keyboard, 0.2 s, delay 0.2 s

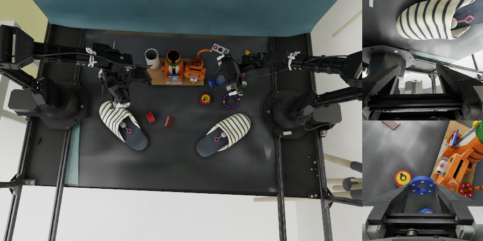R 135 840 358, -70 71 -8, -32 -20 93, 43. L -258 806 272, -48 83 -28, 49 -2 -87, 60. Camera 943, 1 97 23, 100 -1 0

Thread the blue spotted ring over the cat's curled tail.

R> d10 r3 w18 k2 e2 j4 x12
